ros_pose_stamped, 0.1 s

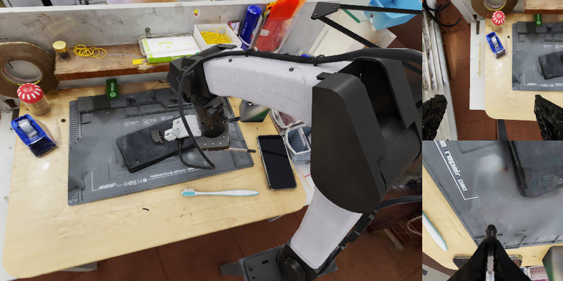R 295 -152 61, -8 -24 -97, 96 -26 -2, 8. L 274 285 327, 50 2 -87, -1 -100 -2, 94. Camera 53 2 565, 45 -25 -86, -27 -95 13
right_pose: {position: {x: 0.2946, y: -0.1524, z: 0.0608}, orientation: {x: 0.787, y: 0.603, z: -0.105, w: 0.070}}
right_gripper: {position: 0.0083}
left_pose: {position: {x: 0.2741, y: 0.2851, z: 0.3273}, orientation: {x: -0.966, y: 0.006, z: -0.258, w: 0.010}}
left_gripper: {position: 0.0940}

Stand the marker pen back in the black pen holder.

right_pose: {position: {x: 0.3374, y: -0.1696, z: 0.1266}, orientation: {x: 0.820, y: 0.569, z: 0.028, w: 0.060}}
right_gripper: {position: 0.0000}
left_pose: {position: {x: 0.2741, y: 0.2850, z: 0.3273}, orientation: {x: -0.966, y: 0.006, z: -0.258, w: 0.010}}
